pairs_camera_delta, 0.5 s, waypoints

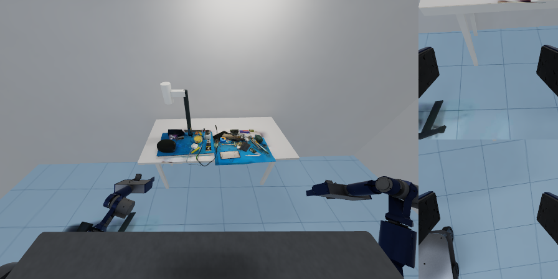R 549 277 675, 4 46 89, 99 10 -10, 86. L -395 246 833, -2 2 100, 100 1 2, 86. Base. Camera 844, 0 -73 -68

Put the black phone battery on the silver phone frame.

R: position x=+0 y=+0 z=+0 rotation rx=+0.0 ry=+0.0 rz=+0.1 | L: rotation rx=+0.1 ry=+0.0 rz=+0.0 | base forward=+20 left=+14 turn_left=+0.0
